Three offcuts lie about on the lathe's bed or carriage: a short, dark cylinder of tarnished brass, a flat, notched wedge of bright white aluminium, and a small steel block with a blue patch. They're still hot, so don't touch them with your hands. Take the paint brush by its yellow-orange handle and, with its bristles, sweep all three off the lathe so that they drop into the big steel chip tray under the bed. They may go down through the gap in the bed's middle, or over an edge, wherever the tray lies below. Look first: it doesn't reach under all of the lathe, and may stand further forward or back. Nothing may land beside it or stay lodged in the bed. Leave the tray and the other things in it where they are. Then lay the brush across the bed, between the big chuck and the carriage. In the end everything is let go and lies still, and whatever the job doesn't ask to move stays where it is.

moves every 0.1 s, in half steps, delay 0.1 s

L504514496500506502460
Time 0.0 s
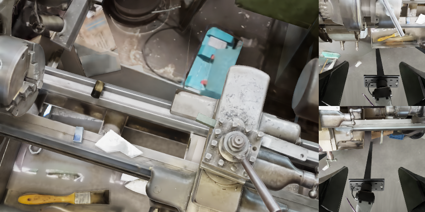C569 R578621258513589543595502468087 L421619307515587546595500470087

L509530491502512504460
L517556481503524508469
L526564474511534509492
L530570474521544512495
L532576480527548512500
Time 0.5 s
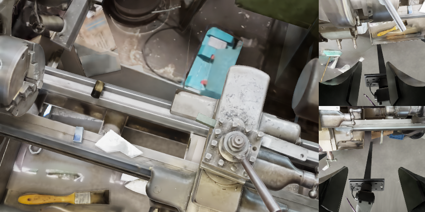C569 R578621258513589543595502468087 L424633302516590540592501460041

L535586489529556512500
L538592495529560512500
L540596499529562512500
L544598499527564510500
L546598499523562508500
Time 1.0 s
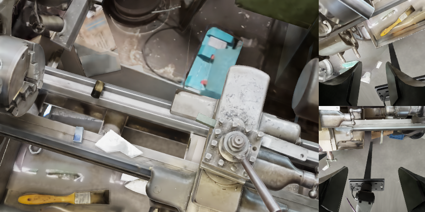C569 R578621258513589543595502468087 L430659293523590538570512429041

L546598499520562505500
L546600497514558505500
L544602495508554503500
L545606493500550502500
L541614491494546502500
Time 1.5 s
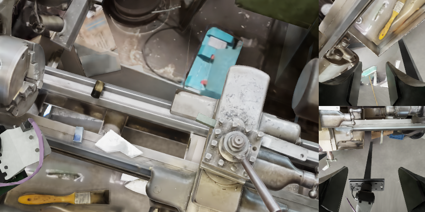C569 R578621258513589543595502468087 L435682288528591530544515412041

L541616489492544501500
L541618489490544499500
L541618491490544499500
L539618493490542497500
L538608499492538495500
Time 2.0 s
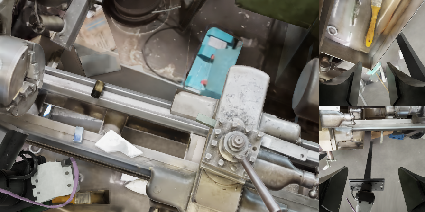C569 R578621258513589543595502468087 L439711281526596506518502402041

L536600503492534493500
L533582515499526490500
L532568524503518488500
L534544533507512488500
L531532536507510488500
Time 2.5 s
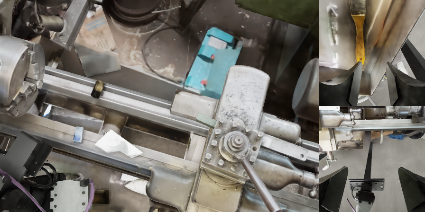C569 R578621258513589543595502468087 L441729280526597497506496400041

L526516528507508490500
L521506516503506492500
L514500505500504494500
L512500501498504496500
L510500499496504496500
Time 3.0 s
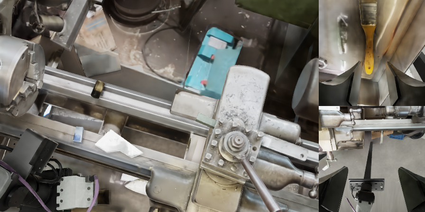C569 R578621258513589543595502468087 L443731284528596501504500400041

L508500497496504496500
L508500497496504496500
L506502498
L502502498
hold
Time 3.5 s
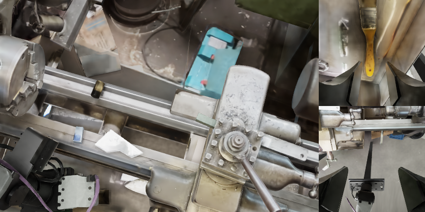C569 R578621258513589543595502468087 L445731284530595500502499400041

L498500496
L496500496
L496500496
L496500496
L496500496
L496500496
L498500496
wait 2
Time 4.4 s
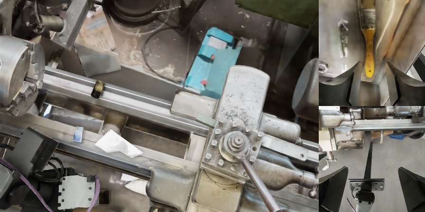C569 R578621258513589543595502468087 L445731284530595499502499400041

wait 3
L502506502504500500491
L504510504510500499491
L504514506512498497494
L504516506516498497500
L503518510518498495500
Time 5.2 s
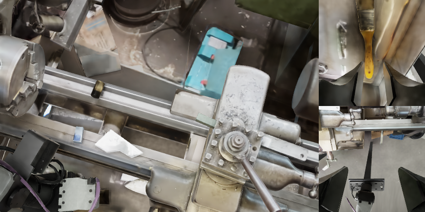C569 R578621258513589543595502468087 L445733283531595500501500400032

L505516512518496495500
L507514519520496496500
L508514521522494496500
L506512521522494496500
L505512518522494498500
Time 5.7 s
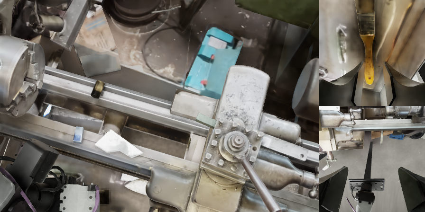C569 R578621258513589543595502468087 L446736283534594507500507400032

L506512523522494496500
L508510523520494496500
L506510523516494497500
L504510520514494497500
L503508518512494499500
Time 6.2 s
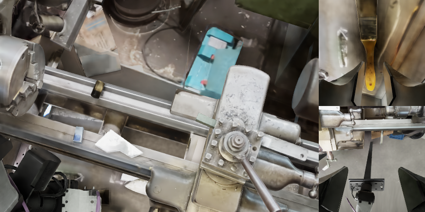C569 R578621258513589543595502468087 L447739284535593512501513401032

L503508516510494499500
L505508518510494499500
L505510518510494499500
L505512518510494499500
L506512521510494499500
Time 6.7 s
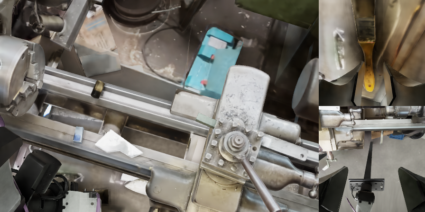C569 R578621258513589543595502468087 L446741283535593513501513401032

L500500500500500500500
L500500500500500500500
hold
L504494506
L504494506
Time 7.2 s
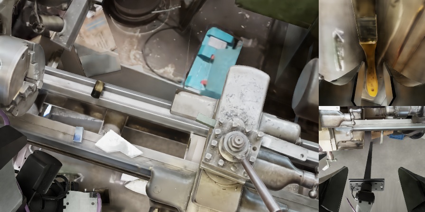C569 R578621258513589543595502468087 L446743284535593513501514401032

L504494506
L507496513504496498500
L509500517504494500500
L510502521506492500500
L510506521506490500500
L505506514504492502500
L497506508502492502500
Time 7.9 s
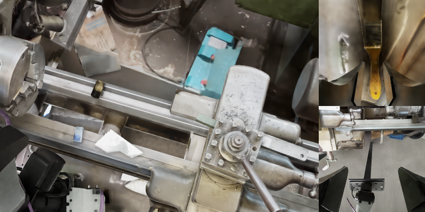C569 R578621258513589543595502468087 L448743285535592514502515401032

L496504506502494504500
L496504506504494502500
L496504506504494502500
L496504506504494502500
L498502506504496502500
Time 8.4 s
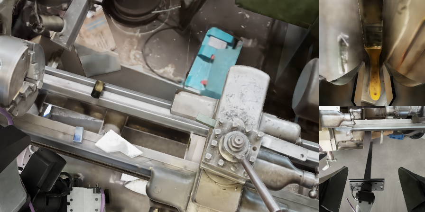C569 R578621258513589543595502468087 L448743285534593515504514401032

L501500508
L503500508
L504500506
L502500504
L502500504
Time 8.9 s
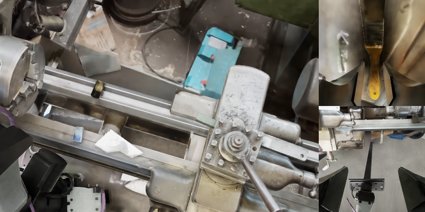C569 R578621258513589543595502468087 L447744286533593516505515401032

hold
hold
hold
hold
L500500500500500500468
L500500500500500500468
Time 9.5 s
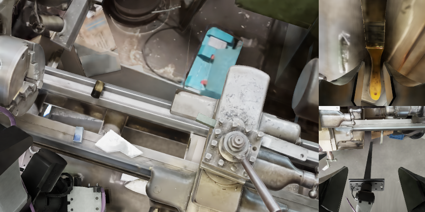C569 R578621258513589543595502468087 L447744286533593517505516401026

L500500500500500500482
L500500498498500500482
L500500498498500500482
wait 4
L498482496
L498466496
L497444492
L495426486
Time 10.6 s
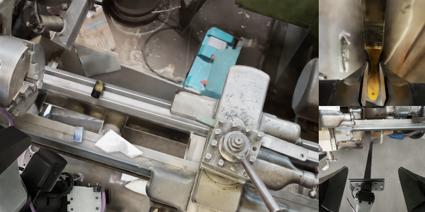C569 R578621258513589543595502468087 L448741287534593517505516402020

L490422475
L481428462
L481432458495506514490
L487432465496512524490
L482426467494514532490
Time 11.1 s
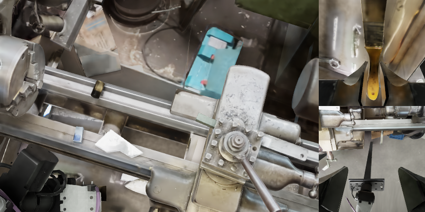C569 R578621258513589543595502468087 L448727285534592519503519402020

L470424468491510535490
L460416471490498529490
L452412466490492525490
L451410462489482517490
L453410462489476511490
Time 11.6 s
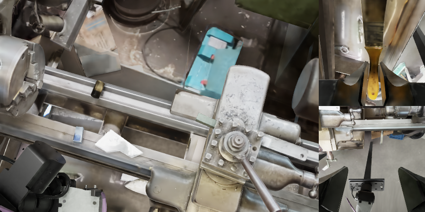C569 R578621258513589543595502468087 L446709282524596517498518402020

L458410467491468507490
L462410473496464504490
L465414483498458502490
L467418489502452500490
L472432504506446500490
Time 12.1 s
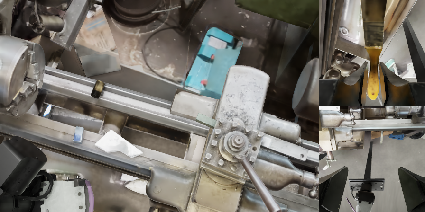C569 R578621258513589543595502468087 L443692279521595521517518403020

L477442516510440501490
L484458527508438503490
L493464536508440505490
L497474534506450504490
L498480530504458504490
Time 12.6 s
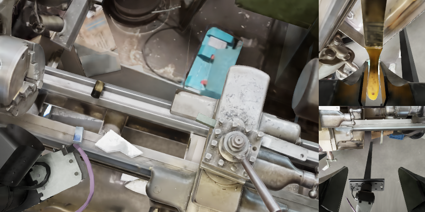C569 R578621258513589543595502468087 L442685283513595528544520412020

L494482522504472502490
L495484514504482502490
L493486508504490502490
L491488507504492502490
L493488508504494502490
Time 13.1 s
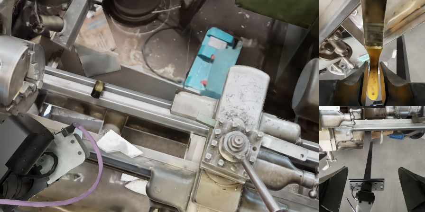C569 R578621258513589543595502468087 L442684285508595529554521419020

L495488508504494502490
L495490508504496502490
L496494506
L496498502
hold
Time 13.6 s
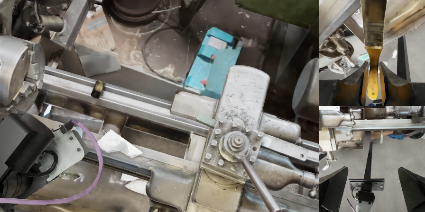C569 R578621258513589543595502468087 L442683286506595531556523420020

hold
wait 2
L505498490500482498490
L508498479498464500490
L520498469498448500490
L533502462496438500490
